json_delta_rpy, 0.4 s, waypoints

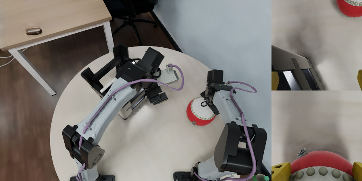R 331 -358 105, 23 -39 -89, -90 -44 -4, 68. L 338 -72 265, 30 -43 -85, -94 -30 -18, 87. Camera -34 17 889, 50 0 -87, -4 -100 -2

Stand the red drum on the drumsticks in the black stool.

{"right": {"position": {"x": -4.5, "y": -6.7, "z": 22.7}, "rotation": {"roll": 1.9, "pitch": 3.1, "yaw": 0.4}, "grip": 0.71}, "left": {"position": {"x": -18.9, "y": -86.8, "z": -61.8}, "rotation": {"roll": -2.4, "pitch": -8.5, "yaw": -15.3}, "grip": 1.00}}
